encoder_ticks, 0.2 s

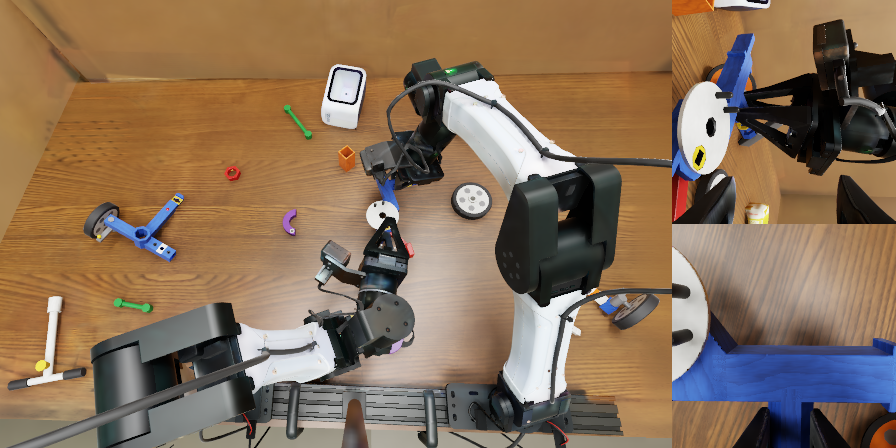R joints 17 126 107 -72 -18 -90, 397 -77 111, -7 28 -96, 95 30 2, 20. L joints -69 100 33 52 -60 -96, 267 -45 170, 98 -15 -14, 12 -14 98, 46. Camera 42 6 748, 38 5 -92, 2 -100 -5
2240,3476,3270,1223,1845,1025,20,1264,3186,2420,2640,1369,956,46

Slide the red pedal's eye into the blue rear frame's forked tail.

2319,3501,3194,1322,1866,1130,0,1264,3186,2420,2640,1369,956,46
